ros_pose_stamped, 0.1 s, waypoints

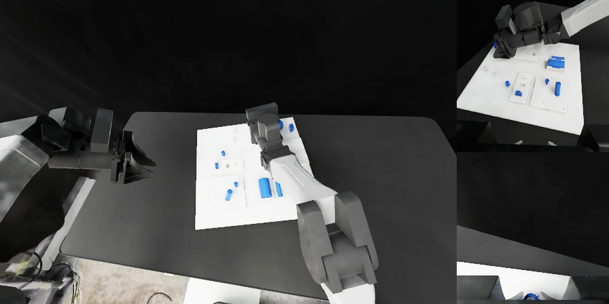R 663 -9 19, 89 32 -32, 34 -94 0, 19. L 389 243 177, 30 -78 -56, -93 -37 2, 31. Camera 188 -39 598, 53 17 -83, 13 -98 -12
right_pose: {position: {x: 0.6630, y: -0.0095, z: 0.0189}, orientation: {x: -0.799, y: -0.138, z: -0.576, w: 0.102}}
right_gripper: {position: 0.0186}
left_pose: {position: {x: 0.3890, y: 0.2432, z: 0.1767}, orientation: {x: 0.734, y: -0.489, z: 0.385, w: 0.272}}
left_gripper: {position: 0.0313}

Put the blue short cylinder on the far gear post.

right_pose: {position: {x: 0.6613, y: -0.0097, z: 0.0067}, orientation: {x: -0.801, y: -0.142, z: -0.573, w: 0.100}}
right_gripper: {position: 0.0000}
left_pose: {position: {x: 0.3895, y: 0.2434, z: 0.1756}, orientation: {x: 0.734, y: -0.488, z: 0.384, w: 0.274}}
left_gripper: {position: 0.0321}
